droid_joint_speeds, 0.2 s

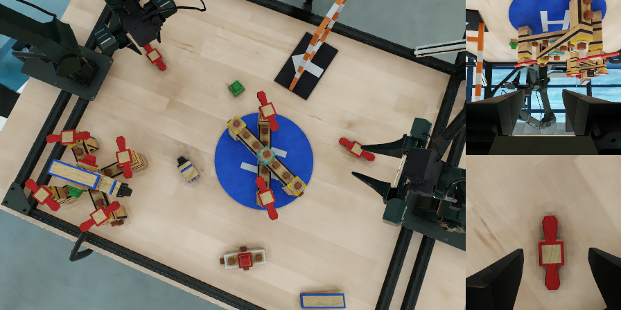R joints 48 71 42 -59 14 79, -107 -304 94, 14 21 -97, 84 -55 0, 49. L joints 1 25 25 -28 0 0, 1 223 198, 0 -88 -48, 100 0 0, 49. Camera 158 31 766, -14 -7 -99, -38 93 -1

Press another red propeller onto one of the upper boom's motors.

[0.57, 0.17, -0.28, 0.33, 0.05, 0.53, 0.38, 0.00, 0.00, 0.00, 0.00, 0.00, 0.00, 0.39]
